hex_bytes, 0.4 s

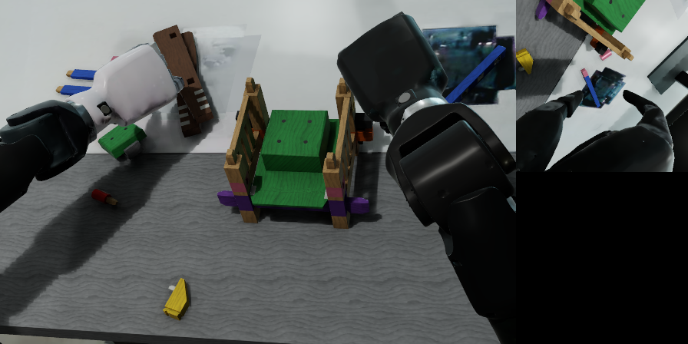R 16 534 513, 5 82 58, -46 -49 74, 41, tips 2 83 174, 5 146 186, -7 91 119, -28 92 121, -46 95 119. L -276 653 691, -20 69 70, 95 -3 31, 47, tips 14 97 165, 16 166 170, 22 103 108, 41 105 108, 58 110 105. Camera 720, -15 77 62, 98 19 0

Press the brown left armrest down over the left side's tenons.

7906A385093C9755C798B8008008008008008008008008008008008008008008007BE9969B18467B0826746800800800800800800800800800800800800800800800
